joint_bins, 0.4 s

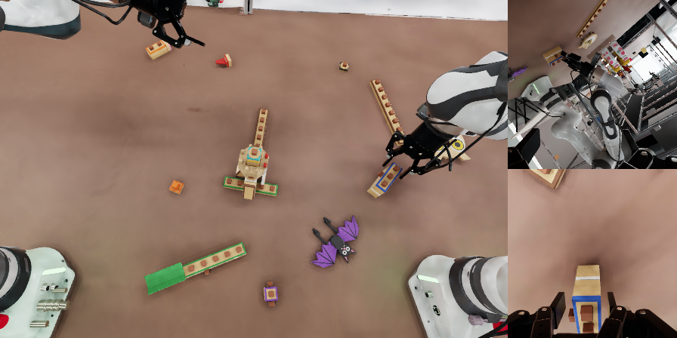R joints 4 2 3 -155 27 138 27, 309 -427 58, -31 26 -91, -66 -75 1, 53. L joints 4 19 -28 -108 -74 106 -19, 502 84 363, -27 -94 -22, 70 -35 62, 90. Camera 5 1 790, 37 -2 -93, 2 -100 3

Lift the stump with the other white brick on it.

128 127 128 127 129 129 128 149 128 128 128 128 128 128 128 255
